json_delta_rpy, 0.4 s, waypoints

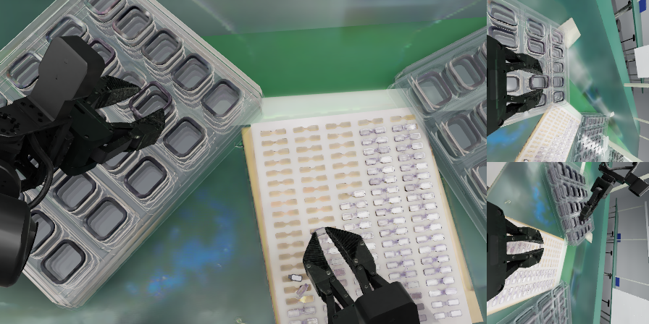R 267 -101 87, 79 26 -56, 34 -94 4, 13. L 450 113 93, 48 -50 -73, -72 -69 0, 39. Camera 164 3 863, 25 -1 -97, -5 -100 0

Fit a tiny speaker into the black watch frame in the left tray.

{"right": {"rotation": {"roll": 0.0, "pitch": -0.1, "yaw": 0.0}, "grip": 0.11}, "left": {"position": {"x": -0.7, "y": 0.4, "z": -4.7}, "rotation": {"roll": 0.0, "pitch": 0.1, "yaw": 0.0}, "grip": 0.00}}
